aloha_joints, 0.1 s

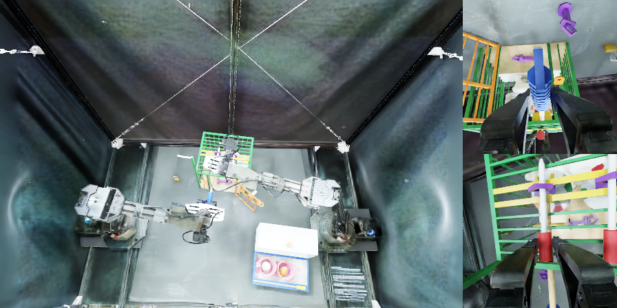R joints -15 25 -28 -23 70 92, 217 59 220, 45 26 -85, -14 -93 -35, 14. L joints -7 4 10 31 77 81, 70 84 183, 50 -7 -86, 12 99 -1, 20. Camera -216 10 1234, 44 -1 -90, 1 -100 2
[-0.127, 0.074, 0.172, 0.537, 1.339, 1.417, 0.33, -0.268, 0.441, -0.493, -0.402, 1.230, 1.609, 0.23]

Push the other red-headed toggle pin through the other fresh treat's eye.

[-0.127, 0.074, 0.172, 0.537, 1.339, 1.417, 0.00, -0.268, 0.460, -0.515, -0.397, 1.237, 1.596, 0.00]
